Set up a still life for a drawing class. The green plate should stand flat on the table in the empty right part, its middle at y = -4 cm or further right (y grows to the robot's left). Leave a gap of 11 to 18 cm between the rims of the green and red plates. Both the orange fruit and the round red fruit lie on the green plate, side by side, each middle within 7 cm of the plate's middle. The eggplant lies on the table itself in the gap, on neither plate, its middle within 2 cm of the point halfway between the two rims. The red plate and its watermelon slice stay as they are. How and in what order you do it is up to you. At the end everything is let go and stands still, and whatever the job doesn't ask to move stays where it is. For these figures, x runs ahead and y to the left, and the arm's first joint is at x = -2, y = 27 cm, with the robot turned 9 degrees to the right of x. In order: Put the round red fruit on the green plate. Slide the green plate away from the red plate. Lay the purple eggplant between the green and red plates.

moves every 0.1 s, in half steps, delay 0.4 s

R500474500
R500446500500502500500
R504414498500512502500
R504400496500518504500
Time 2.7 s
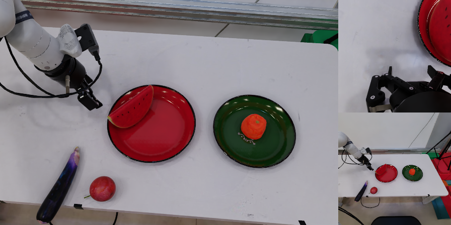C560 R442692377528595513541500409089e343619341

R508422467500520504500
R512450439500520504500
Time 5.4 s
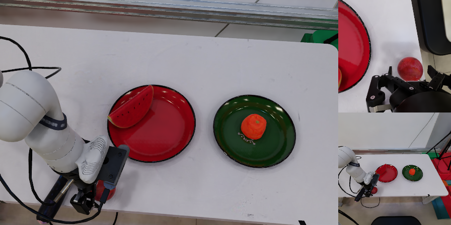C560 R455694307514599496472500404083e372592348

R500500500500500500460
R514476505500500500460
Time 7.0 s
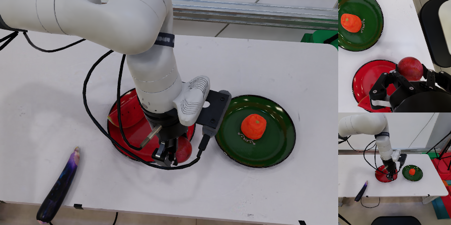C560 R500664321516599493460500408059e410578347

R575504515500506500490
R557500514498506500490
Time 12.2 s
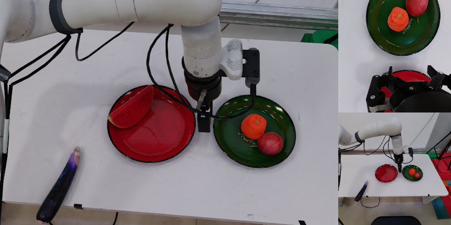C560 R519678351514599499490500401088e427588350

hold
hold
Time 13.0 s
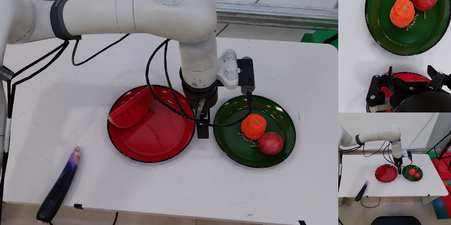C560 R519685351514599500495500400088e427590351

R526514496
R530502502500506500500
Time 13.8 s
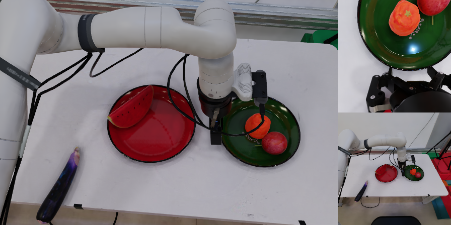C560 R529697352514599499491501400088e436597352

R545504491498516500500
R550502496498520500500
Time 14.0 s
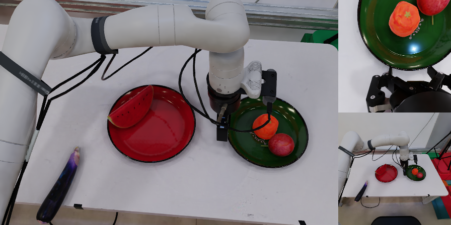C560 R536697355514599498479501402088e444599350

R548502494500516500500
R539502487500512500500
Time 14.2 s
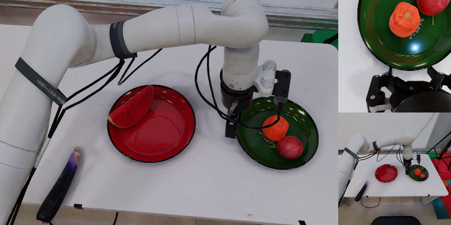C560 R541696356514599497472501404088e450601348

R519502491498506500500
R508502493
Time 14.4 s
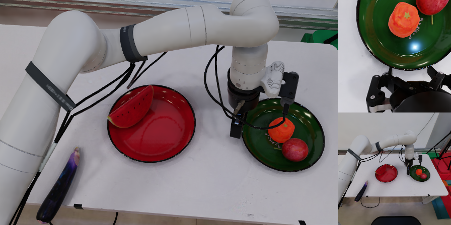C560 R547697356513599496464500407088e457603345

R502502494
R502502494
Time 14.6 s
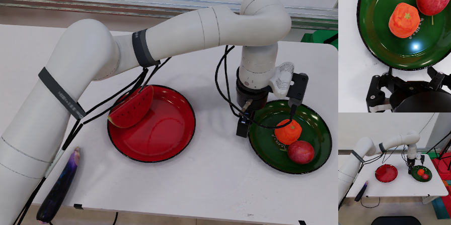C560 R551697356513599495460501409088e462605343

R502502496
R502502496
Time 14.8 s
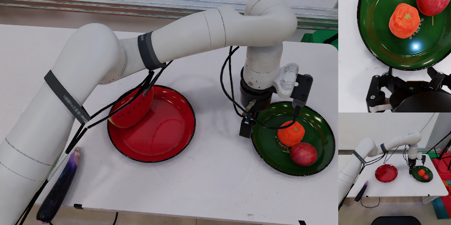C560 R553697355513599495458500409088e464606341

R502500496
hold
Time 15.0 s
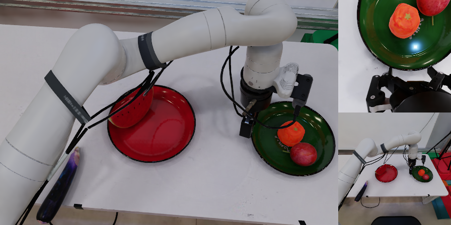C560 R553697355513599494458500409088e464606341

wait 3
R483480493
R467462486
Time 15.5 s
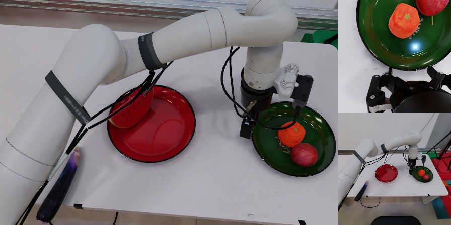C560 R553697355513599494458500409088e464606341

R442430480502496500500
R426412479502492500500
R420412478500482500500
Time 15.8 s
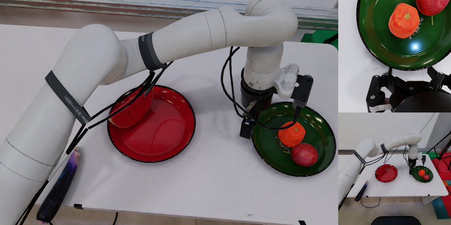C560 R553697355513599494458500409088e464606341

R445444488500482500500
R443450484500480502500
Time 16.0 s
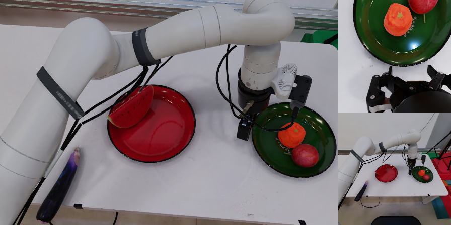C560 R550694352512599494458499409088e461603342

R455462485500482502500
R445468486502480500500
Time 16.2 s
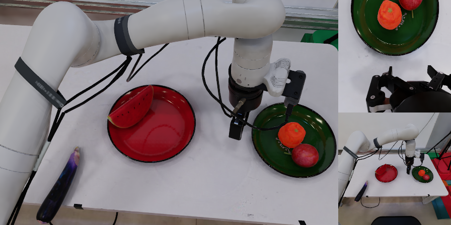C560 R541683348512599494463499407088e452595344

R445484484500478500500
R430480479500474502500
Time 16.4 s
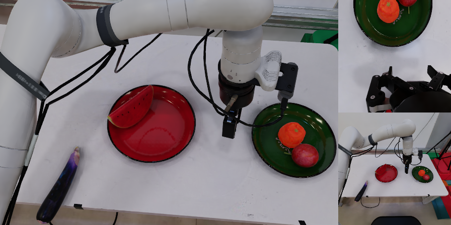C560 R535678346512599495469499405088e446590345

R441482484500476500500
R434488481500476500500
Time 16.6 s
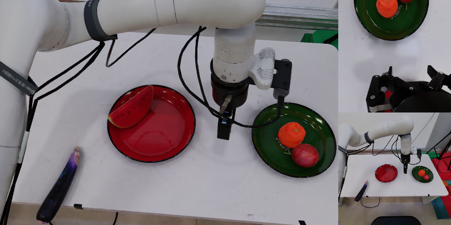C560 R531674344512599496476499403088e441587345

R439496482500474502500
R430496477500472502500
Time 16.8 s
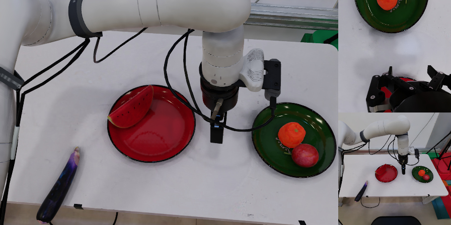C560 R525673341512599496485498401088e435584345

R440498480500474500500
R432496479500472500500
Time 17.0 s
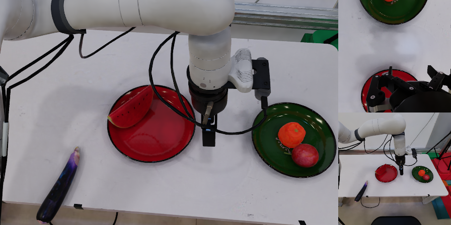C560 R518671339512599497494498400088e429581345

R440498480500474502500
R432496477500472502500
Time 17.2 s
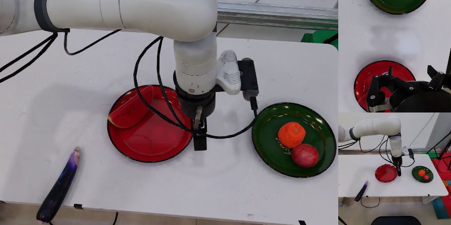C560 R512671336511599498504498400088e424579345

R440498480500472500500
R432496477500470502500
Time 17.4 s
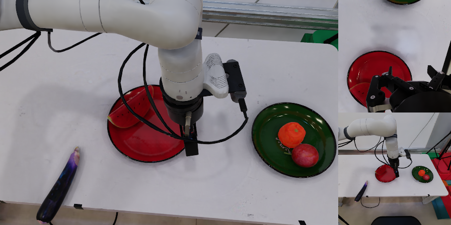C560 R507671334511599499511498401088e419578345

R442498480500472502500
R432498475500470502500
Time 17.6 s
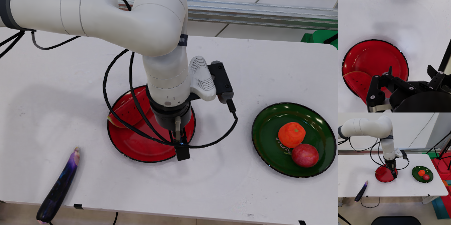C560 R499671331510600500524497403088e413575344

R440498480500472500500
R430496475500470500500
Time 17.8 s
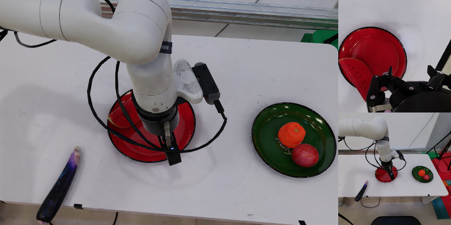C560 R492671328509600501535497406088e407573343

R442498480500474500500
R430498473500470502500
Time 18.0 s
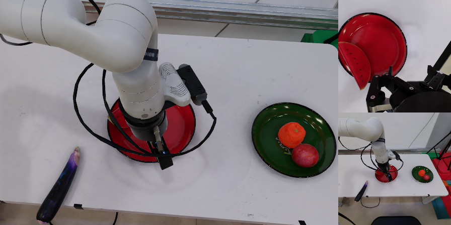C560 R488671326508600501542498409088e404571341

R444500480500474502500
R426498471500470502500
